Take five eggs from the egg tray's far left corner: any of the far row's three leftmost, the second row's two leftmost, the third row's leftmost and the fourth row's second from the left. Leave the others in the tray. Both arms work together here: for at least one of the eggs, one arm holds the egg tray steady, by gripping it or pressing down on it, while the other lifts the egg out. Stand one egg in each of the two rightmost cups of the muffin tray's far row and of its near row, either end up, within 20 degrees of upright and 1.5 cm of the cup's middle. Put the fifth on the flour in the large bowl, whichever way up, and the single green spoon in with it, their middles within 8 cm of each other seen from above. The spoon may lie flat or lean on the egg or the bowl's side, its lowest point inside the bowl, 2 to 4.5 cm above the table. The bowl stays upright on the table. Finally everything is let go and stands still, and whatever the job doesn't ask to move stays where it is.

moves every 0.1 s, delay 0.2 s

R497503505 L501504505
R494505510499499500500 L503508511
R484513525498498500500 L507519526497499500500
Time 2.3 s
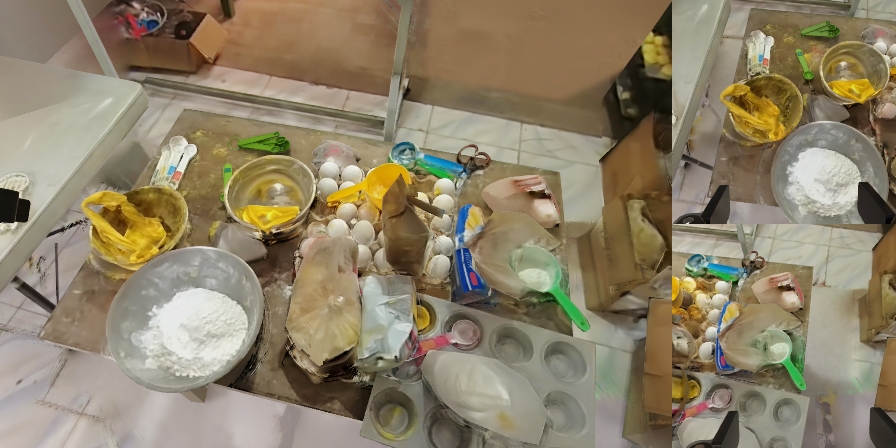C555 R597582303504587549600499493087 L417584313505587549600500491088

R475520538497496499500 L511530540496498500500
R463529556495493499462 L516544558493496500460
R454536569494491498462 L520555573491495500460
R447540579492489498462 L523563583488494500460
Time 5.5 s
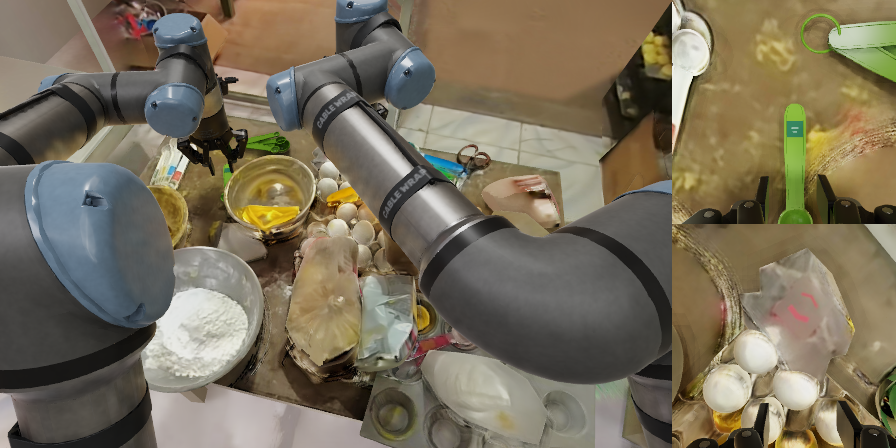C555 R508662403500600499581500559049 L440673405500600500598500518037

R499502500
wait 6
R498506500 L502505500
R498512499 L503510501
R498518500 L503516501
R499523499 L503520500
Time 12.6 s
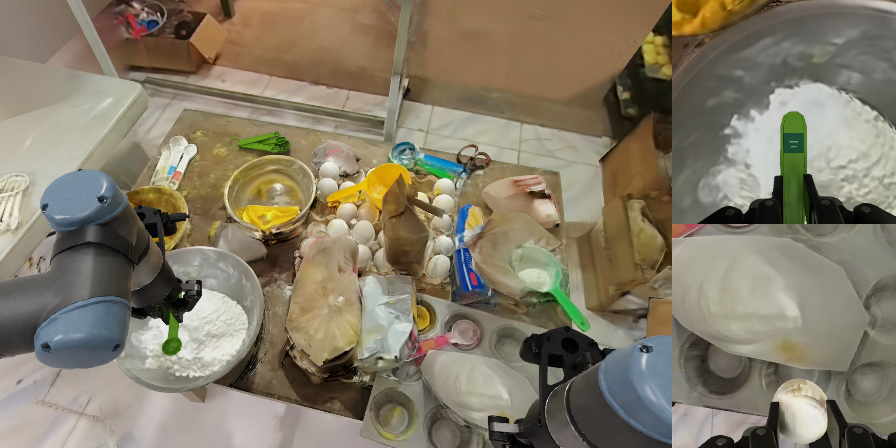C555 R563660272500600499599500487035 L434668319500600499598500518017

R500508499 L501505500
R499515498 L501510500
R499523498500501501490 L501516500
R499529498 L501520499
R499530499 L501520499
R500528499 L501518499
R500523499 L500515500500500500520
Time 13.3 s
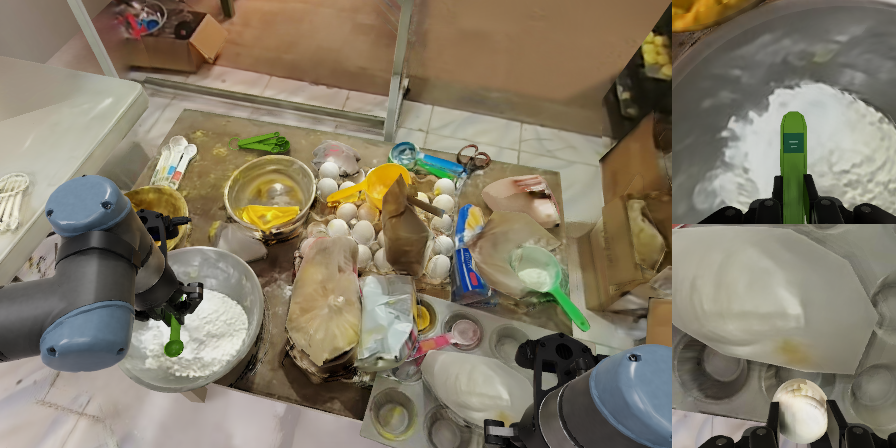C555 R562665272500600499599500487035 L434671319500600500598500518017

R501519499 L500511500500500500520
R501514500500501500514 L500508500500500500520
R500511500500501500514 L500505500500500500520
R500507500500501500514 L501503500500500500513
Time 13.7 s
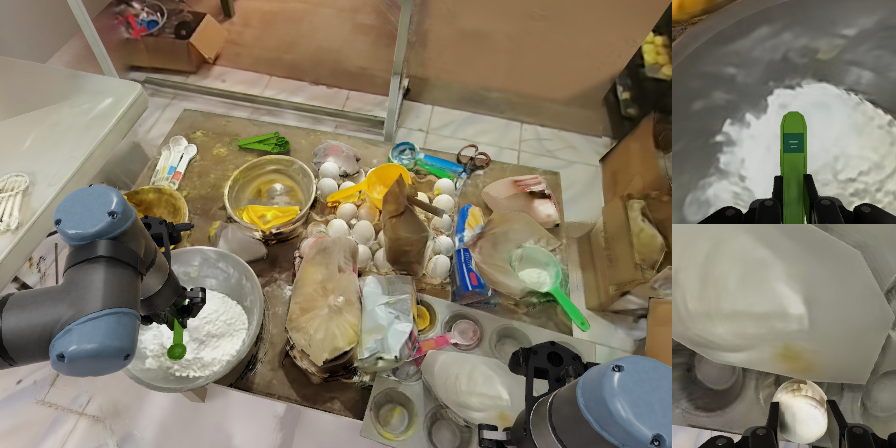C555 R562671271499600499599501487035 L434675319500600500598500518024

R500504500501501500514 L501502500
R500502500501500500514
hold
hold
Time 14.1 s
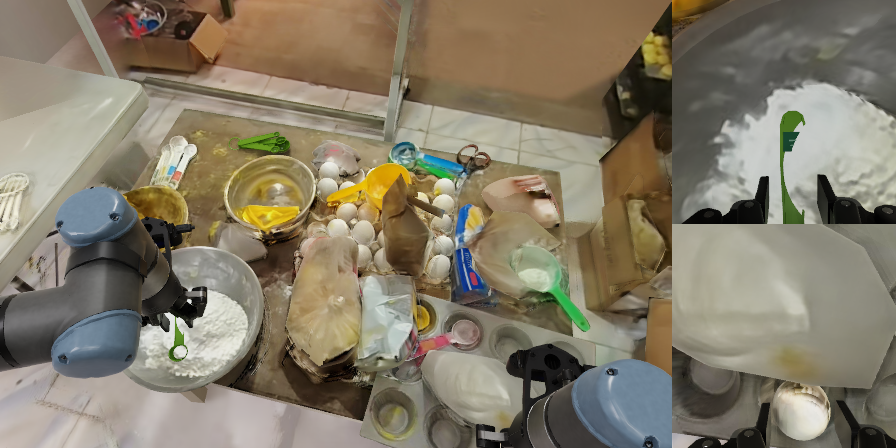C555 R562672271499600499599501486049 L434675319500600500598500518037

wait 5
R501494500 L499495500
R500487500 L499490500
R501473502 L500476500
R500459506 L500463501
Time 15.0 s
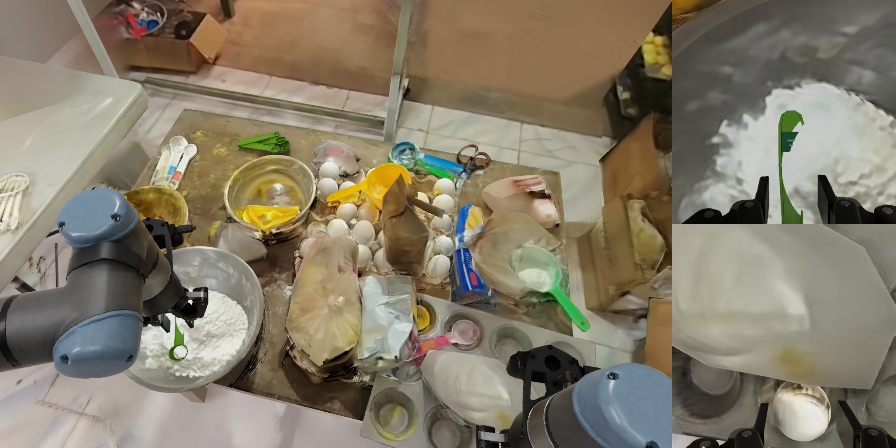C555 R562672271499600500599501486049 L435675319500600499598500518037

R503455524 L507454510501502500500
R505454542 L513449519501504500500
R508460568 L527450537501506500513
R510467588 L538453551502508500513
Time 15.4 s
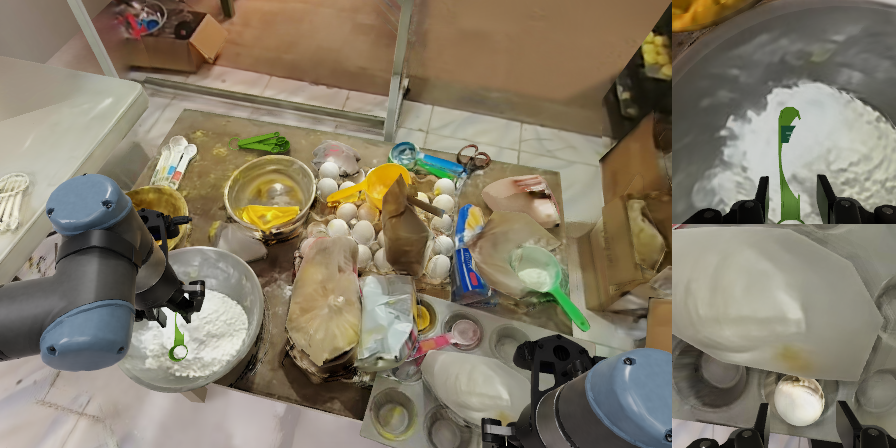C555 R562664273499600500599501486049 L435668320500600500599500517037

R512475604 L548459564502510500513
R514482614499501500500 L554465572502512500513
R515489619499501500460 L558472578502514500500
R515493621500501500460 L561477581502515500500
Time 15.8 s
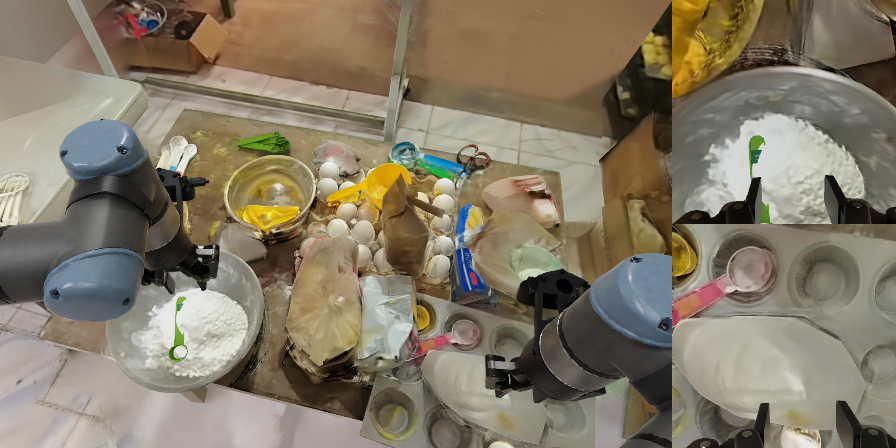C555 R564655295500600500599500486049 L444656333500600501600500510050

R514496622500501500460 L562481582502516499500
R513497622 L563484583502516499500
R510498622500501500460 L564487583502517499500
R507498622500501500474 L564489583502517500500
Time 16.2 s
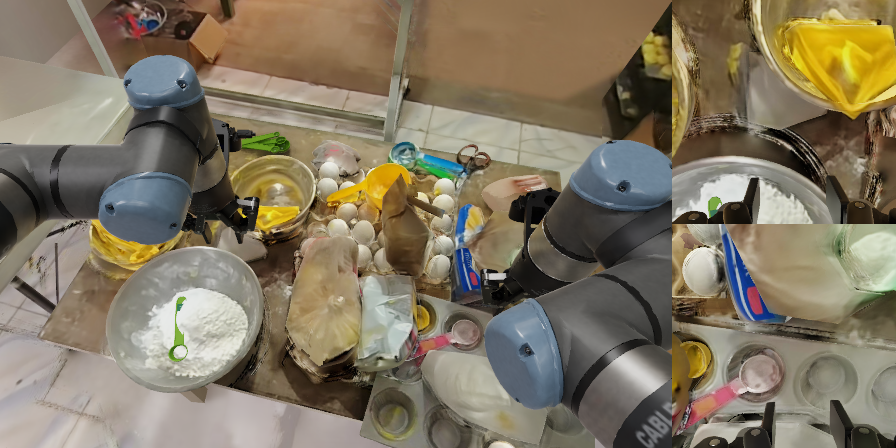C555 R567653324500600500599500485025 L458651353500600503600500497050

R501498622500500500489 L564491584502516500500
R497498622500500500491 L564493584502516500500
R487497620500500500495 L563496584502515500500
R479497618 L563499583502514500500
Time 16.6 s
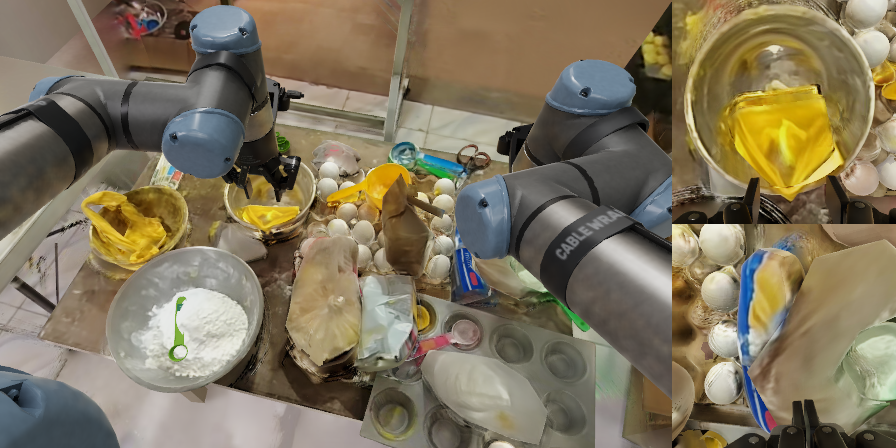C555 R567652354500600500599500485000 L473648373501600504599500484050

R468499613 L559504577502512500500
R460501609 L555509572501511500500
R459512595 L544518557501508500500
R460522581 L534525545501507500500
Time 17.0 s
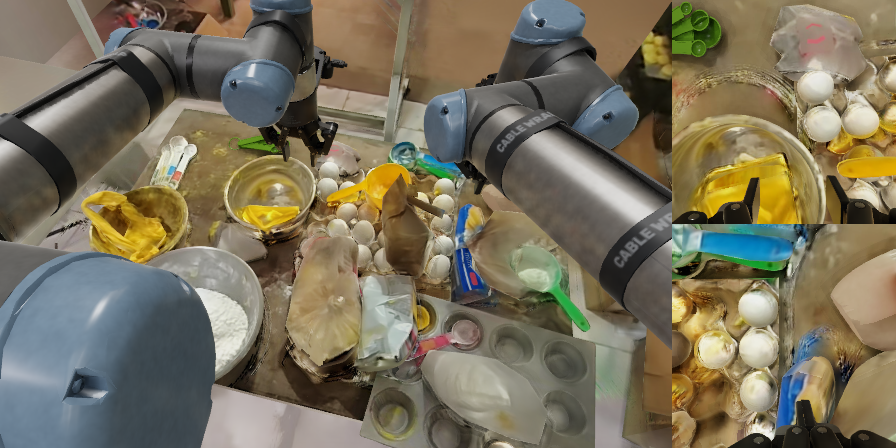C555 R561651382500600500599500485000 L487648393502600506596500473050

R470537558 L522531529501504500500
R480548538 L513535517
R488549522 L507533509
R494545512 L503530505
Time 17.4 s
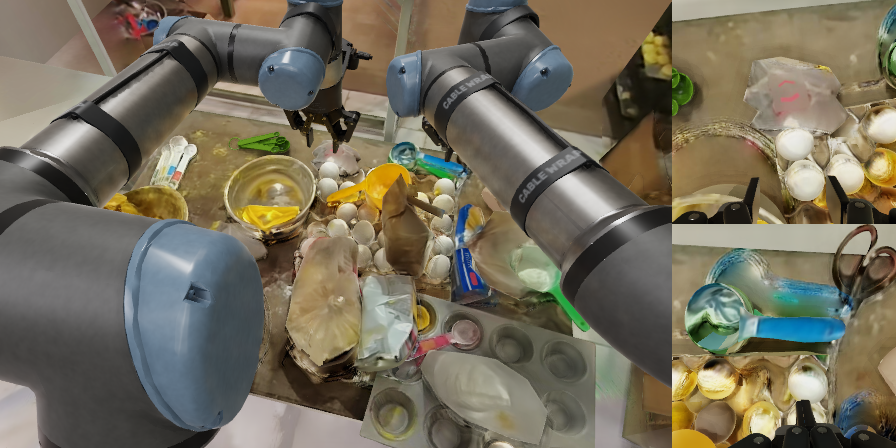C555 R552657400500600500599500485000 L495654403502600506595500468050

R497537506 L501524502
R498531502 L500518501
R499525500 L500512500
R499520500 L500507500
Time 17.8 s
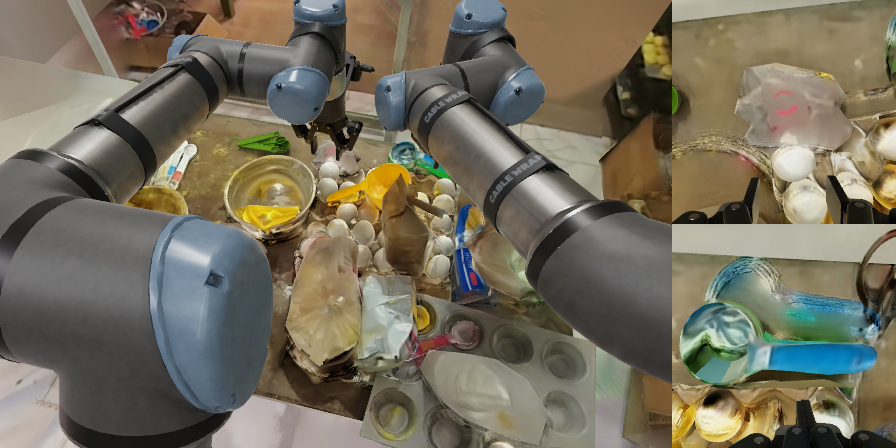C555 R551667403500600500599500485000 L496661405502600507595500468050

R500515500 L500504500
R500512500
R500508500
R500506500
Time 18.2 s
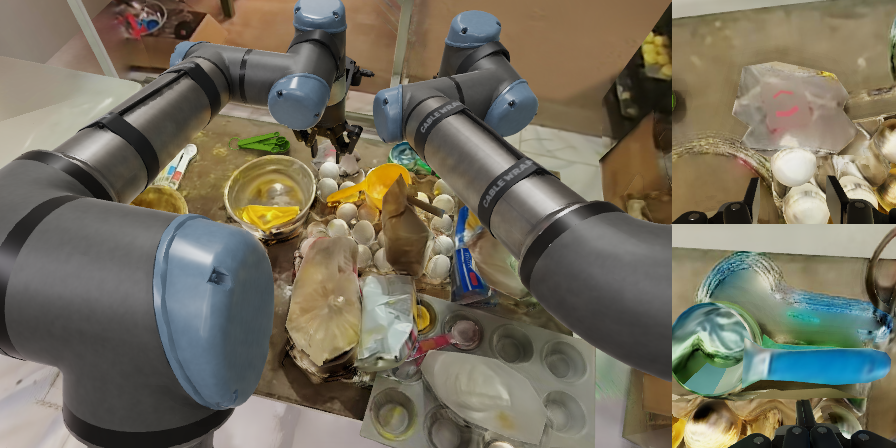C555 R551671403500600500599500485000 L496662405502600507595500468050

R500504500
R500503500
R500502499
hold
